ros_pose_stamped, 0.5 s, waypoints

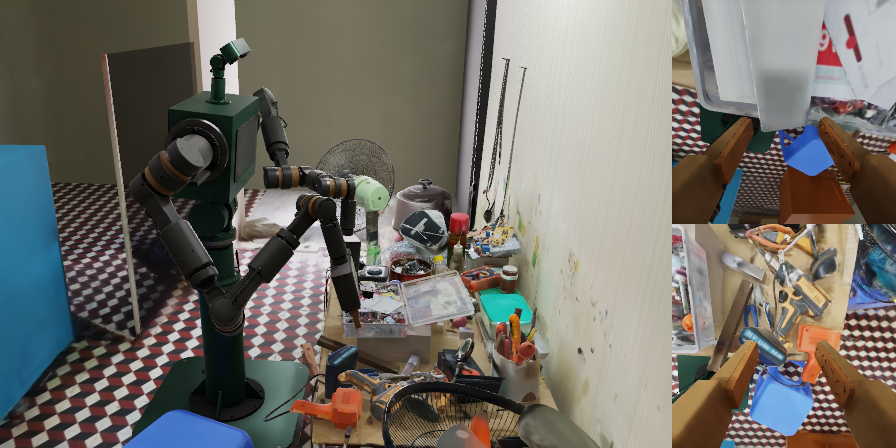R 436 -438 217, 26 3 -97, 12 -99 0, 39. L 378 -135 157, -5 -8 -100, 33 -94 7, 46. Camera 525 -1776 939, -10 93 -34, 99 10 0
right_pose: {position: {x: 0.4357, y: -0.4382, z: 0.2168}, orientation: {x: -0.990, y: -0.060, z: -0.130, w: 0.006}}
right_gripper: {position: 0.0394}
left_pose: {position: {x: 0.3780, y: -0.1348, z: 0.1573}, orientation: {x: 0.985, y: 0.166, z: -0.029, w: 0.038}}
left_gripper: {position: 0.0462}

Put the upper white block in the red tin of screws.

right_pose: {position: {x: 0.4357, y: -0.4383, z: 0.2167}, orientation: {x: -0.990, y: -0.060, z: -0.131, w: 0.005}}
right_gripper: {position: 0.0395}
left_pose: {position: {x: 0.3786, y: -0.1339, z: 0.1437}, orientation: {x: 0.985, y: 0.166, z: -0.028, w: 0.033}}
left_gripper: {position: 0.0236}
